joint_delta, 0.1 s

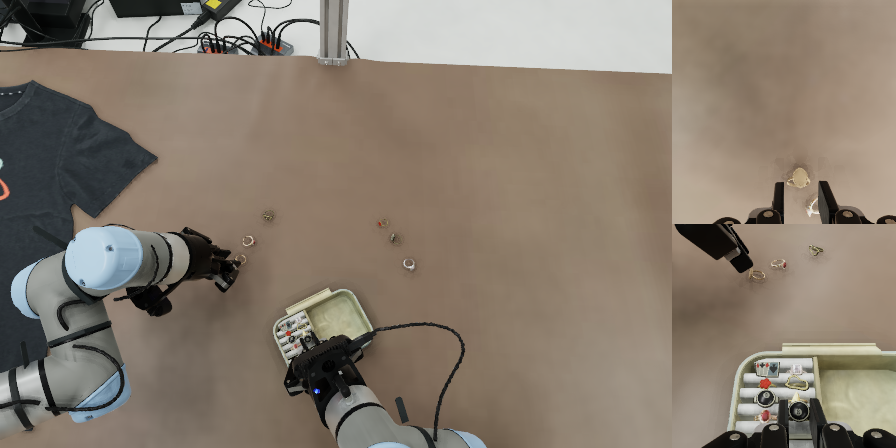R joints 7 -59 89 -45 56 48, 338 -1 45, 62 34 -71, 49 -87 0, 18. L joints -32 -116 -87 -133 -98 152, 483 156 38, 30 -30 -91, 71 70 0, 27. Camera 211 -28 844, 40 -1 -92, 3 -100 3

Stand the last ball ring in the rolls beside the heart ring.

R500500498503500499486 L500500500500500500499
